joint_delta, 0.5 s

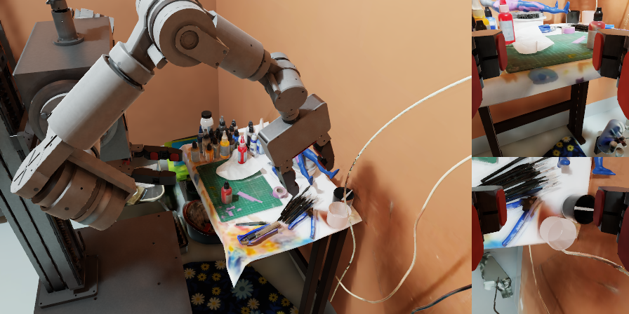R joints 40 95 95 77 15 30 -107, 576 -168 167, 39 20 -90, 89 16 42, 106. L joints 109 73 14 -70 107 96 -121, 209 115 61, 94 -33 -8, -33 -94 -5, 106. Camera 139 -895 884, 22 75 -62, 96 -27 0

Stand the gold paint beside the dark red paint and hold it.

R497501500495500499499500 L557578450587453626458500
